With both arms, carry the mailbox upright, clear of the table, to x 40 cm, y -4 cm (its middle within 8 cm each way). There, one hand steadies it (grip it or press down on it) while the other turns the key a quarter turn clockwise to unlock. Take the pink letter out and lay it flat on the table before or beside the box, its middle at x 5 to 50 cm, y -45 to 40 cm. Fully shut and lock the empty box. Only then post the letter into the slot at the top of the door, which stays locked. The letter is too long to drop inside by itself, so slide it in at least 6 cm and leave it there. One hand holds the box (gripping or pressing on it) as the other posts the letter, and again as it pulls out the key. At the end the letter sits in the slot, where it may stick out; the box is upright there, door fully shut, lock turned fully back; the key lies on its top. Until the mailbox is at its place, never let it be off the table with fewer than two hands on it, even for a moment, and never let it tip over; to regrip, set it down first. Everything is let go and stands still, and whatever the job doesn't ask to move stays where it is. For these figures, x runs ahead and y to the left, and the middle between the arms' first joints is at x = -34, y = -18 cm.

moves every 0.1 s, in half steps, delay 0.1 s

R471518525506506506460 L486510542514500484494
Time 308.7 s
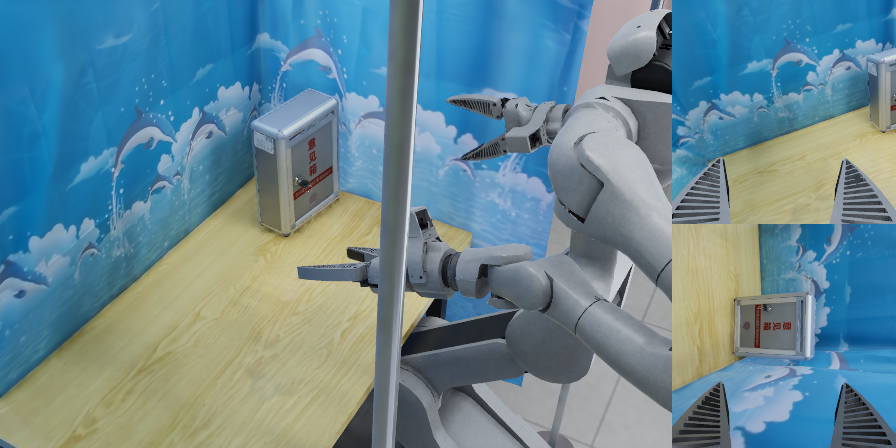C537 R565725629421534551471406519120e709676599 L496726522422536552562528573119e603680407

R444536550509512511460 L471522582529500467494
R414524578519516519460e421670488 L455512602535498466500
R400516589523518521460e416678446 L448508601534496467500
R397522584518520522460e404668431 L447506600534496467500
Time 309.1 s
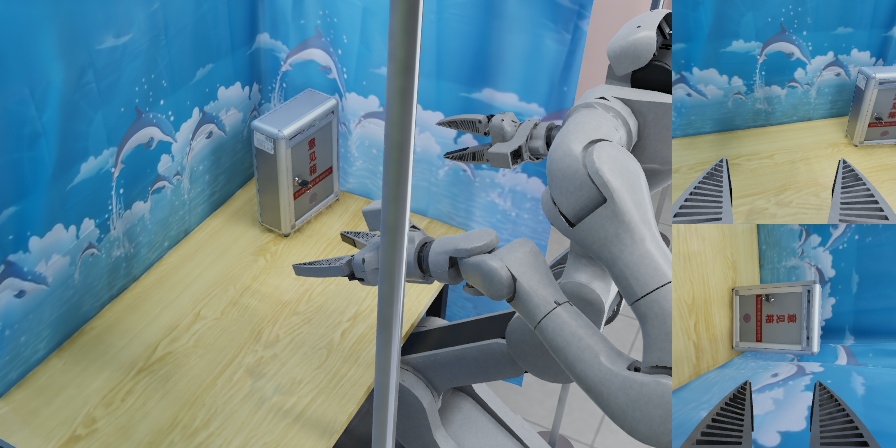C537 R556737638425527560477404515041e699695597 L492733540433544560565494576113e596702419

R403518578516518521460 L447506600535498466500e431612612
R417526571515518519475 L447510600536498463500e432588609
R422530568513516518500 L449514599534496464500
R424536563512516516500 L453516601534496464500
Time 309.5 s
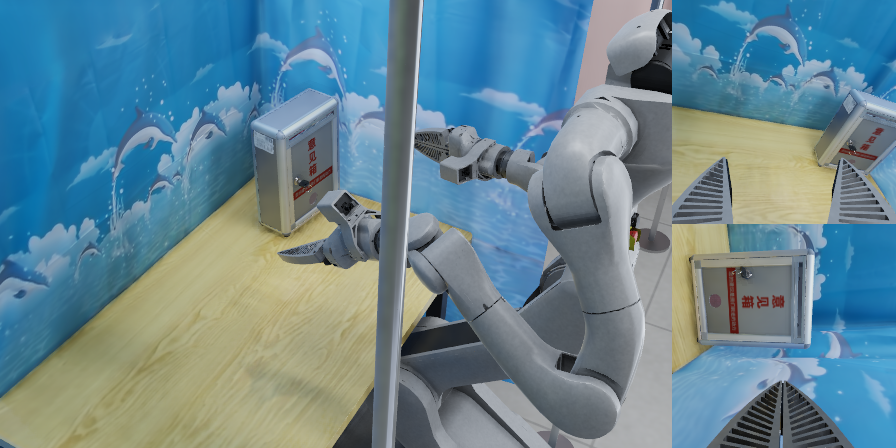C537 R539744653430511571491401506000e679719586 L484737561445545570557459571113e584722440

R424538560511516514500e380564448 L455516602536498463500
R423542558511516514500e372552451 L458518602535498461500
R424544560510516515500 L461518603535498461500
R453524537505510508500 L462518605536498460500e447512574
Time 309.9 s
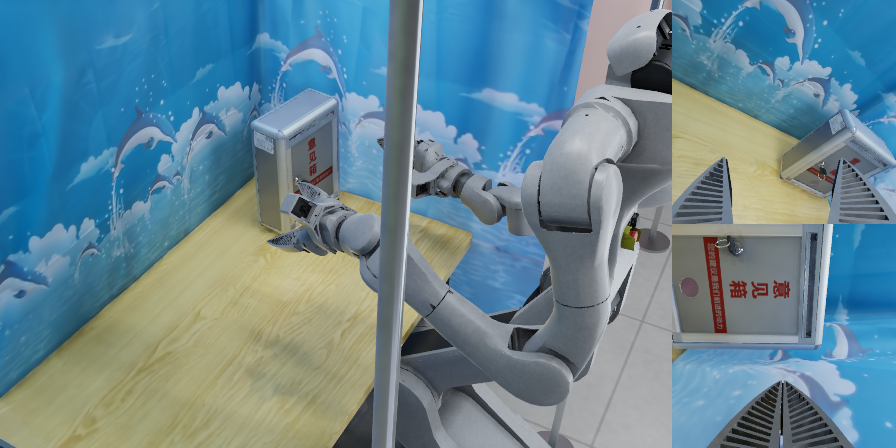C537 R525753664438498579500400497000e659730578 L476743580455540580541430558113e574730460

R480502513 L460516606536498460500e445504570
R495494503 L455518602535498461500
L460514606536498460500
L459514604536498460500
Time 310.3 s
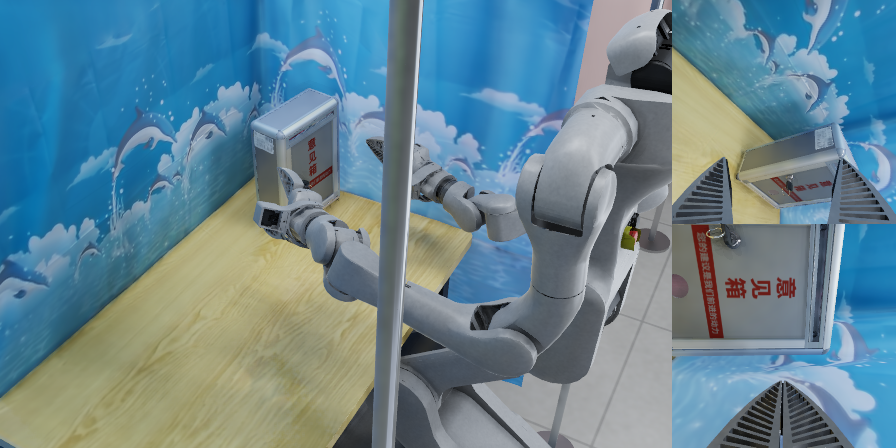C537 R523753666439497580502400497000e651731576 L469748602465530589516409538113e564730475

L459514604536498460500
L459514604535498461500
L460514606535498461500
L474504564521500477500e439472534
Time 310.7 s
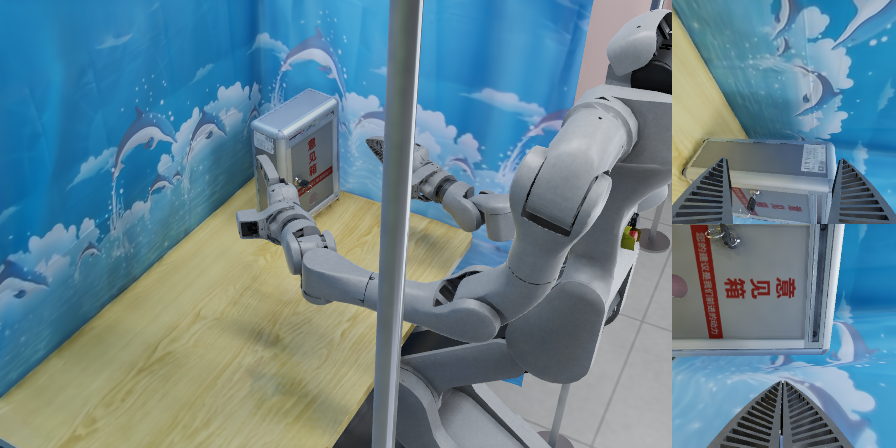C537 R523753666439497580502400497000e651731576 L462753622470516594489402514113e553727486

L488494522507500493500e471488507
L490496499
L496500498
hold
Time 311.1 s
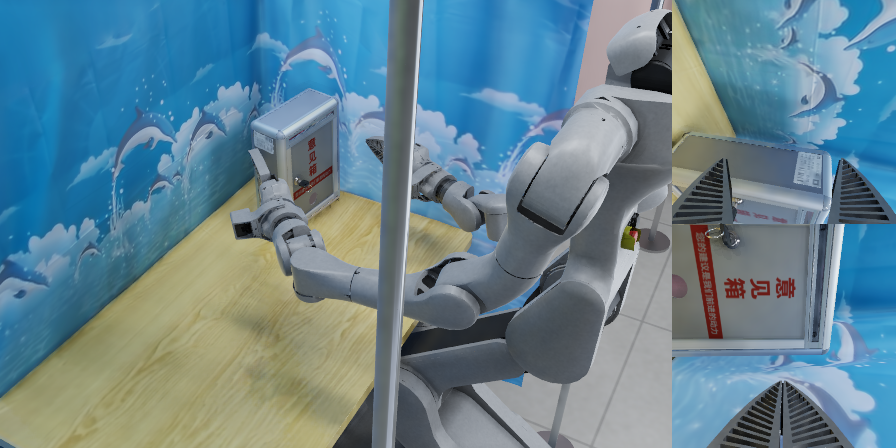C537 R522753666439497580502400497000e650731577 L460752625471514595486402510113e547724490

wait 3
R487500520 L497504514
R472500539 L495508527
R465500541 L493508530
R466500536 L493504530
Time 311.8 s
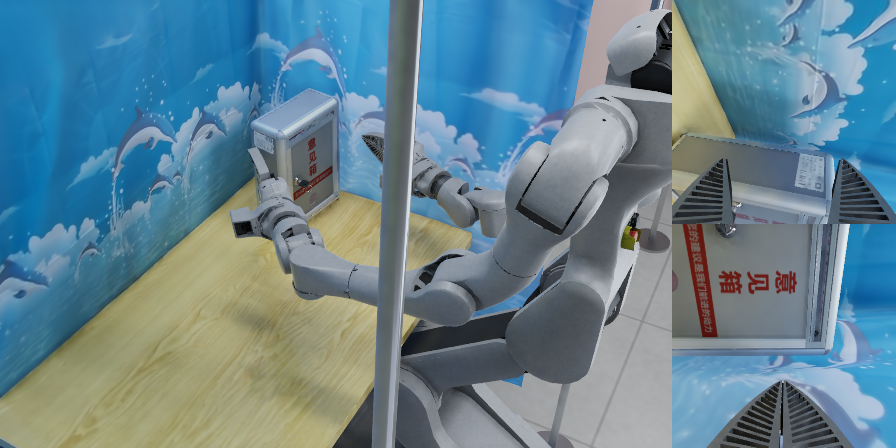C537 R519753672440496580501400496000e647732579 L459753629471514595486402510113e545723491

R471500533 L494502528
R473500529 L493502526
R475502528 L493502526
R475502528 L493500526
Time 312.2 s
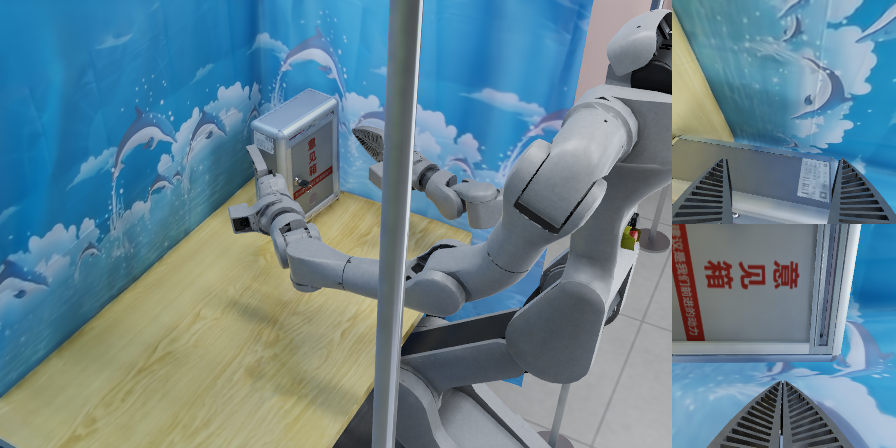C537 R514753678440496580501400496000e641732582 L458754634471514595486402510113e541720494

R477500527 L493500526
R477498527 L493500526
R477498527 L493500526
R475498528 L493500526e468474513
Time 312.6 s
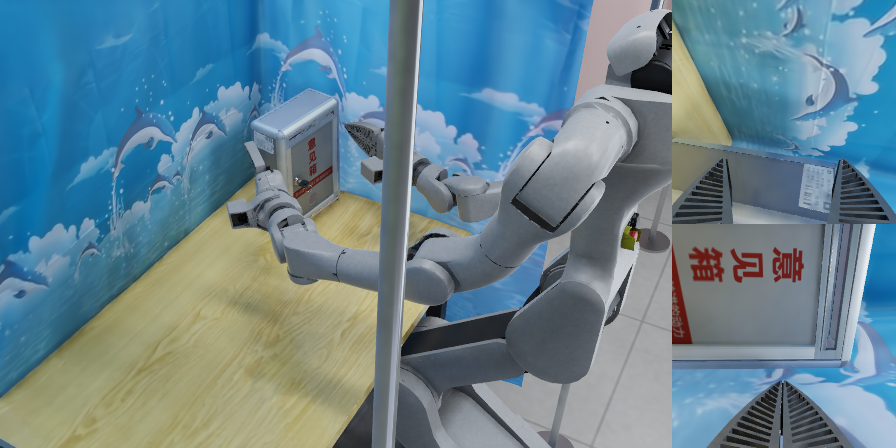C537 R509753684440496580501400496000e636731585 L457755638471514595486402510113e536717498

R475500528 L494500528e466472514
R477498527 L483504518
R478498518 L490500521
R479498511 L496498524
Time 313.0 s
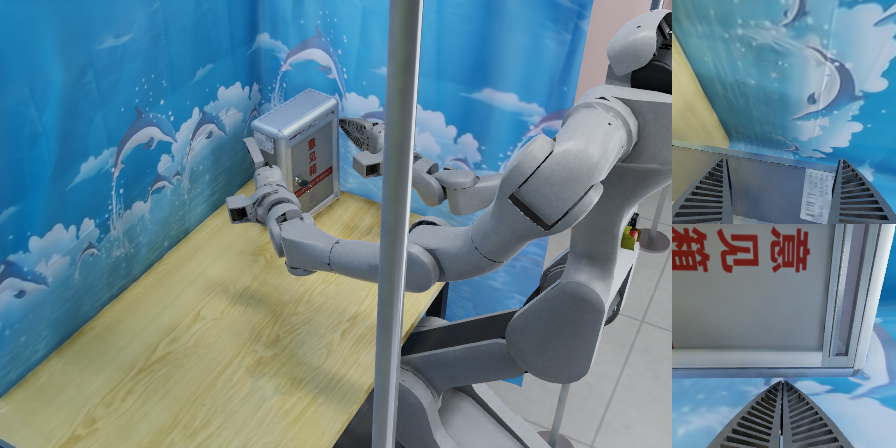C537 R505753689440496580501400496000e630730587 L455756643471514595485402510113e531712501

R481500503 L503498527
R482500495 L508496528
R489502493 L507496519
R493502493 L505496508
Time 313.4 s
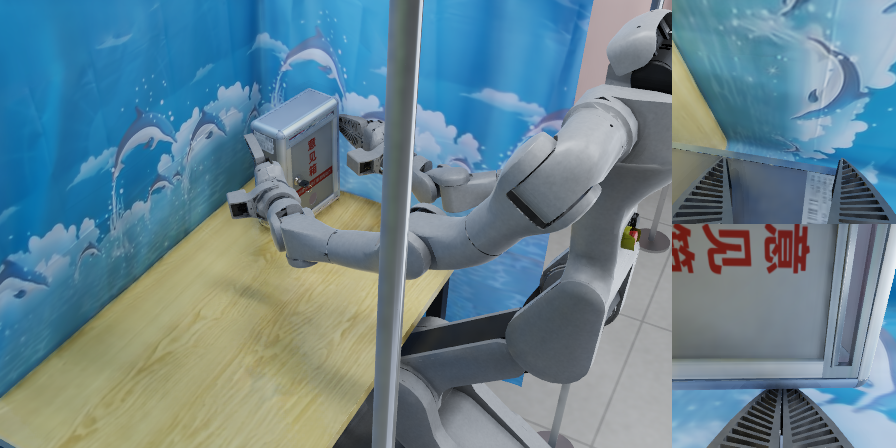C537 R503752690440496580501400497000e628730588 L456755647471514595485402510113e529709504

R497502495 L502500503
R497504495
R497504495
R497502495
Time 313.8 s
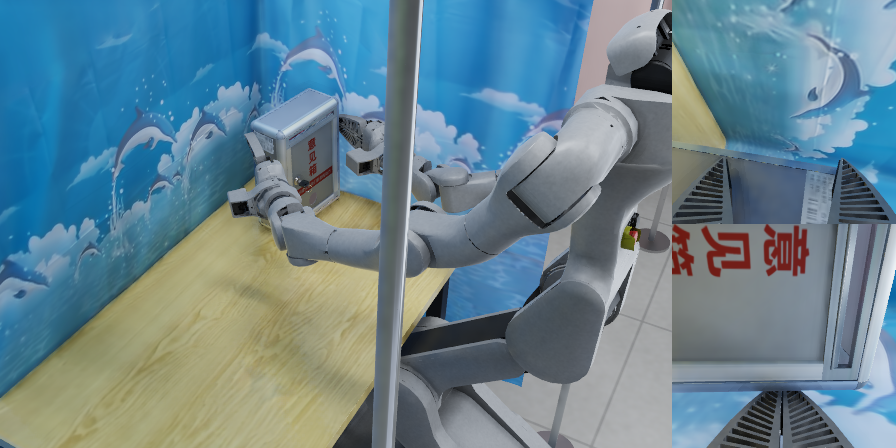C537 R503752690440496580502400497000e627730588 L456755648471514595486402510113e529708504

R497502495
R498502497
hold
hold
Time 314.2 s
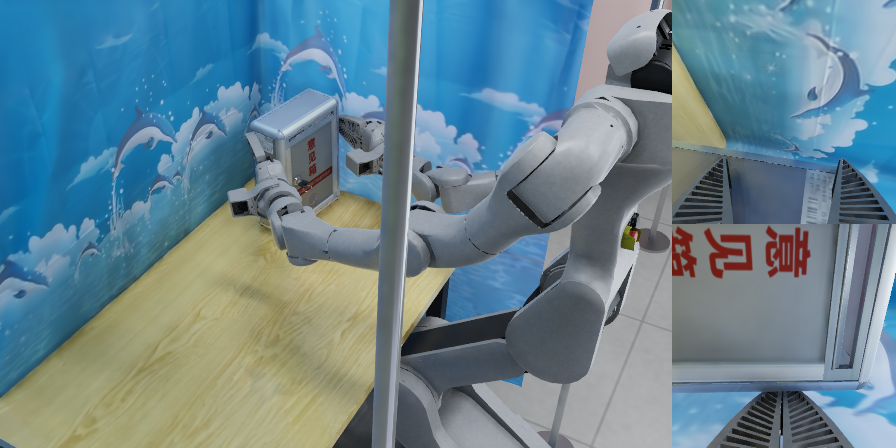C537 R502752689440497580502400497000e627730587 L456755648471514595486402510113e529708504

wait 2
R495500496 L505500504
R493500493 L509498506
R490500492 L511500507
R489500490 L514500508
R488500489 L515500509
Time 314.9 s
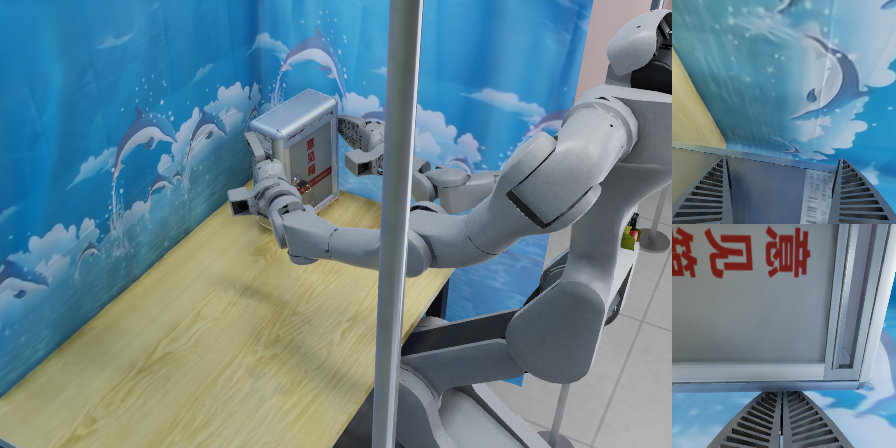C537 R502752689441497580502400497000e627730587 L456755648469514594486401510113e530709504

R489488486 L517486508
R487474482 L519472507
R480462472 L516466495
R476462463503494501500 L515464486
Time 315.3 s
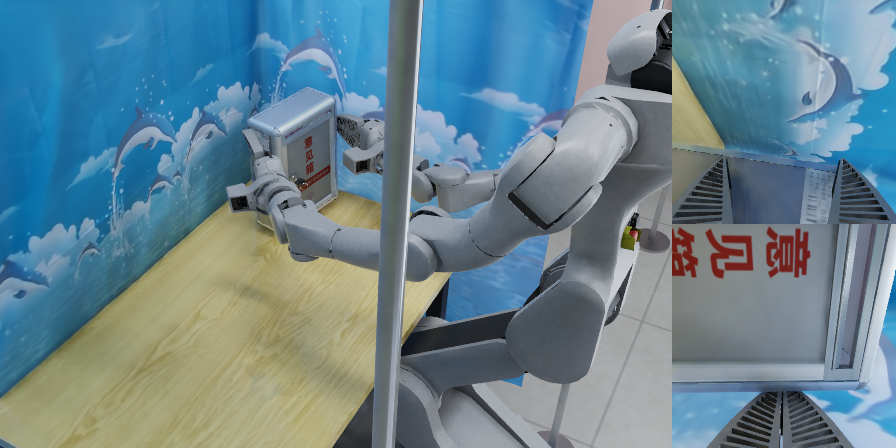C537 R501749688441497581501400498000e627730587 L454752647468515594486402511113e533712503

R469468447501492502500 L508470471502502499500
R464472435501492502500 L504474462
R460480426501492502500 L502484451
R458486422501490502500 L499488446503504501500
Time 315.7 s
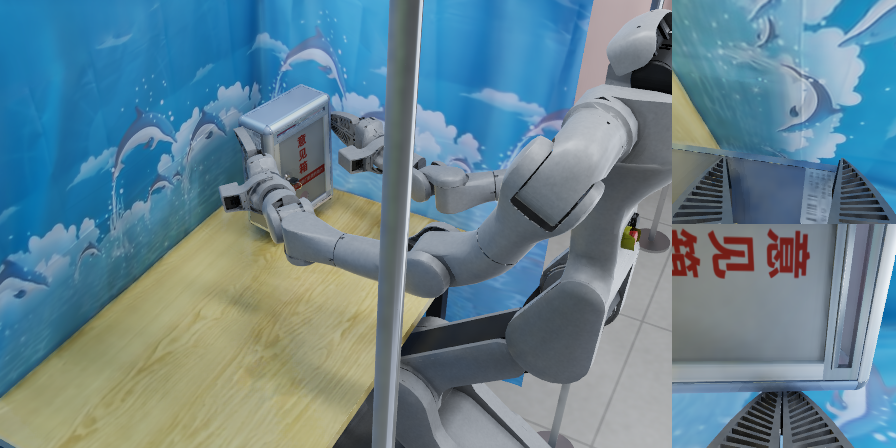C537 R497745678439497579501400497000e627730585 L450748637466516593486402512113e537717498

R464490440501492502500 L506492465
R465492441501492502500 L507492467503504498500
R460492429501492502500 L502492454503504498500
R463492434501492502500 L504492462
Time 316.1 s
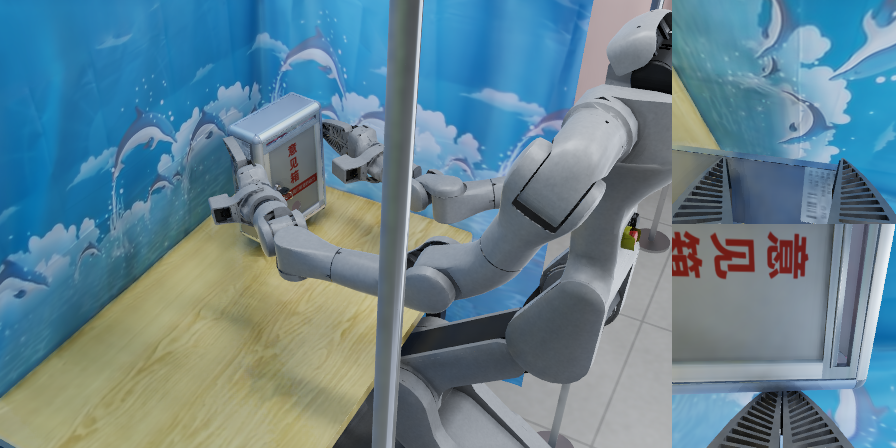C537 R491745667436497577501400497000e625730581 L445748626464516592486402511113e538719492

R463492434499492503500 L505492464503504501500
R458492427501492502500 L502490454
R463492434501492502500 L504492462
R464490435501492502500 L505492464503504501500
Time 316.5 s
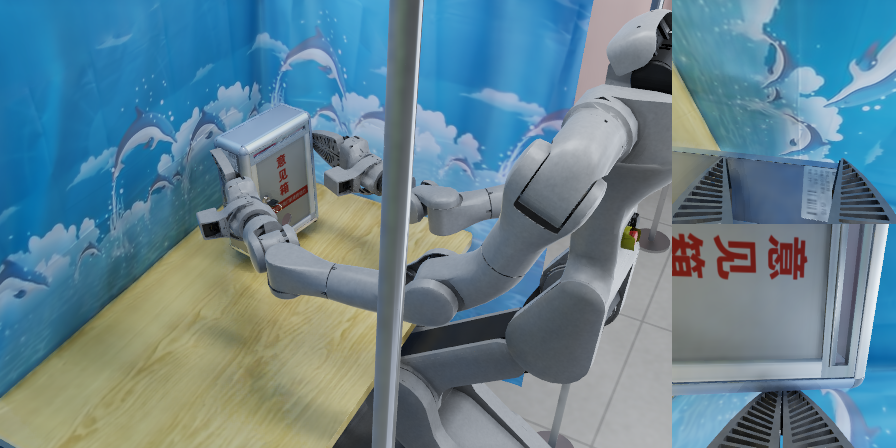C537 R486745656434497575502400498000e623730577 L440748616463516591486402511113e538720486

R460490426501490502500 L500490455
R464492435501490502500 L503490463
R464490435501492502500 L504490462502504499500
R460490426501492502500 L502492454
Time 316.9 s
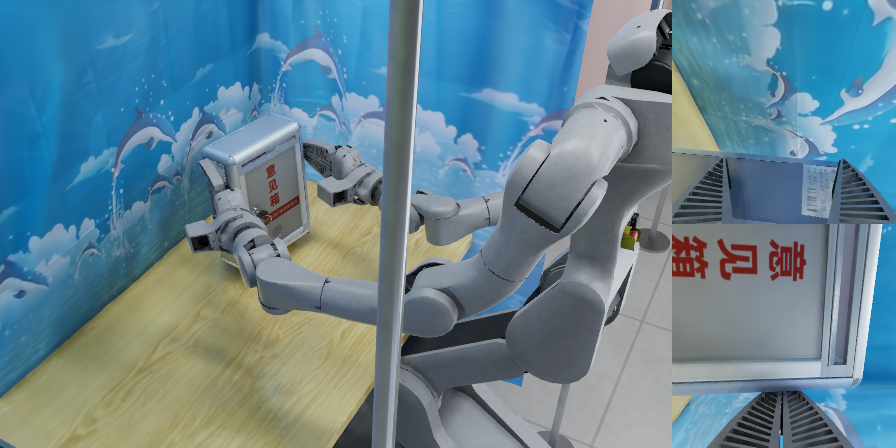C537 R481745645431497572501400497000e620729573 L436748605461516591486402511113e538720481

R463490434501492502500 L504490465
R464490435501492502500 L504490465503504501500
R460488426501490502500 L500488455
R464490433499492503500 L503490463
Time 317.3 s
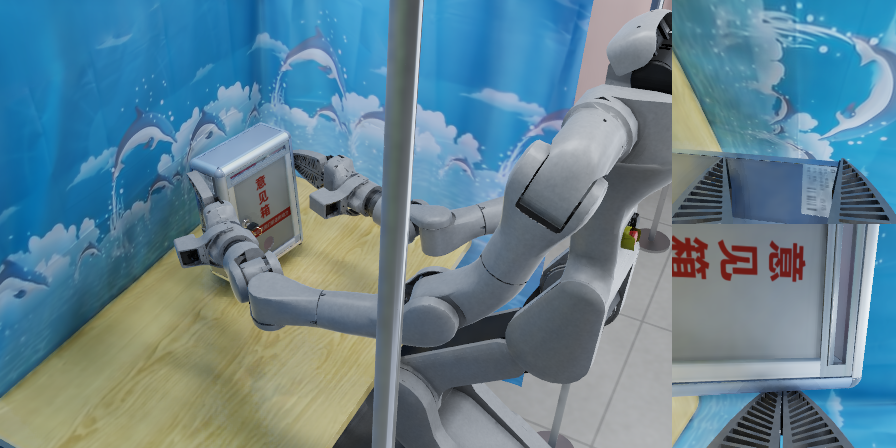C537 R476745634429497570501400497000e617728568 L431748593459516590485402511113e537720476

R465490434501492502500 L501490464503504501500
R460490426501490502500 L498486456
R464488435501492502500 L502486466
R464492433501492502500 L501490464503504501500
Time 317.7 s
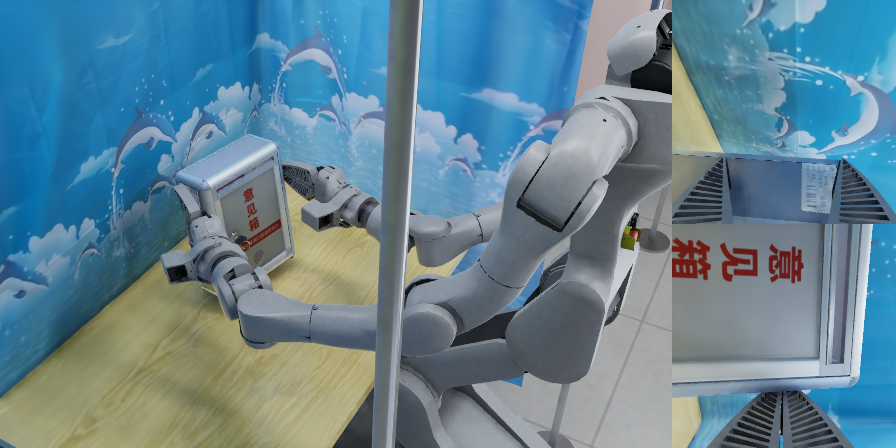C537 R471745623426497568501400498000e613726563 L426749583458517589485402512113e536719470

R461490423501492502500 L496488456
R469492444499492503500 L504486476504504502500
R472494452499492503500 L507488481504504502500
R469498447499492503500 L504492476504504502500
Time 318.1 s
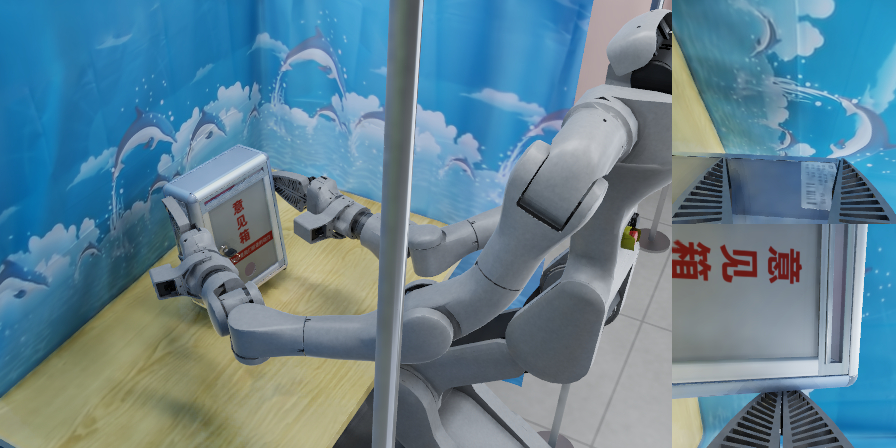C537 R467745615425496566502400497000e609724559 L423748575456517588486402512113e534717466

R472500452498494501500 L508496483503506501500
R476502458499494503500 L511498491503506501500
R477502460499494503500 L511498495503506501500
R479502466498494501500 L514498500503506501500
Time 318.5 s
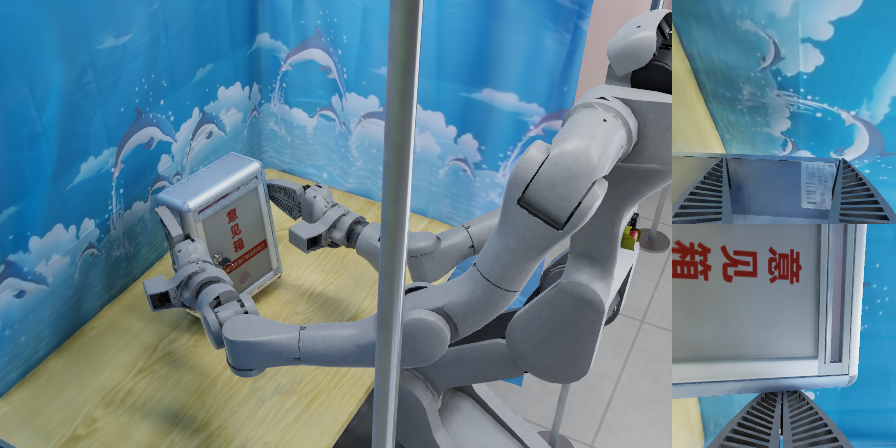C537 R464748609424497565502400497000e607722556 L420751568455517588485402512113e533715464

R482504476499494503500e490496504 L518500510504506502500
R485510481499494503500e490496506 L521504515503508501500
R488504484501494502500 L519502514504508500500e487488494
R487502482 L519500514504506500500
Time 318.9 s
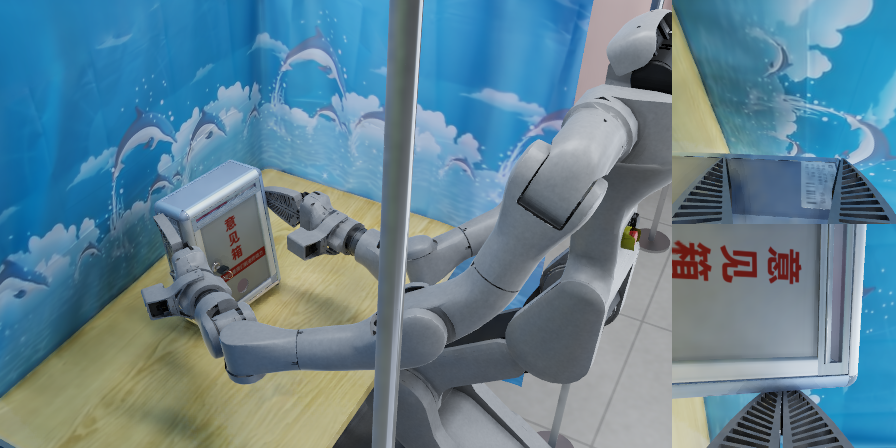C537 R464750608424497565502400497000e605721555 L420753568456517588486402511113e531714463

R488506481 L517502513503506501500
R488510481 L519506514
R489514483 L517508513
R489518483 L517512513
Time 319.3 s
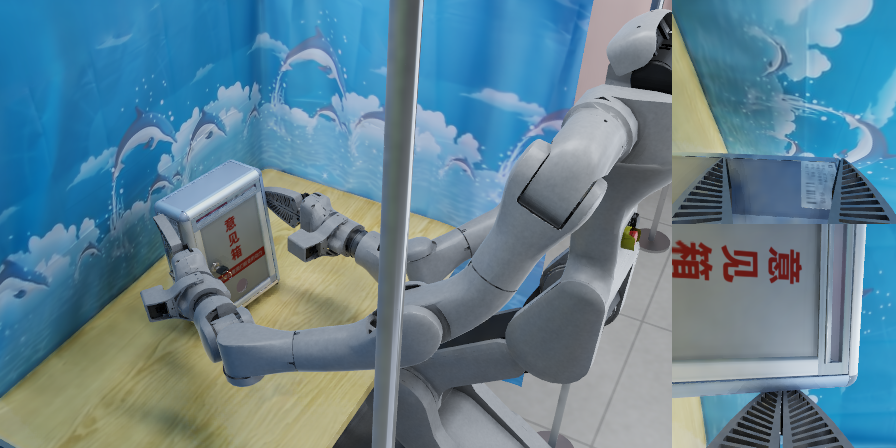C537 R463750608424495564503400495000e604720555 L419753568456515588487401510113e529712462

R490518485 L519514512
R490518485496496498500e496500509 L519514512
R490516485496496498500e496500509 L520512513
R495512492 L522512512498506497500
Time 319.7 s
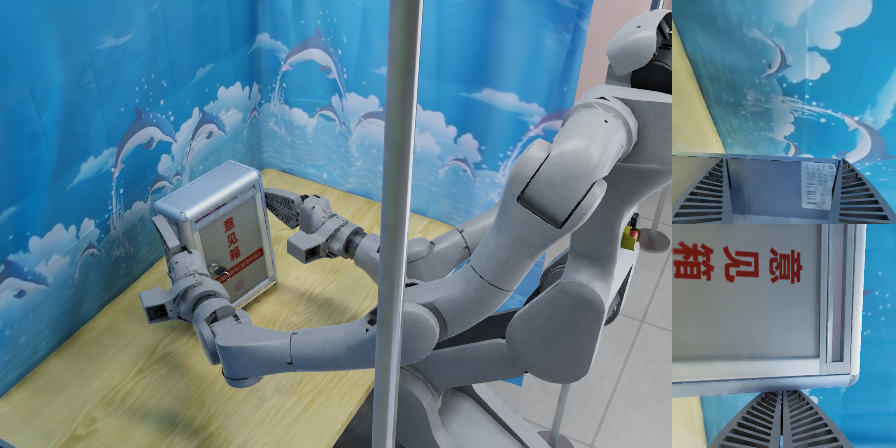C537 R464750609424495565503400496000e603720555 L420754568456514589487401509113e529711463

R486516478497494499500 L518510510
R488510481 L518508510
R489508483e499500506 L520506513
R490506485 L522506512
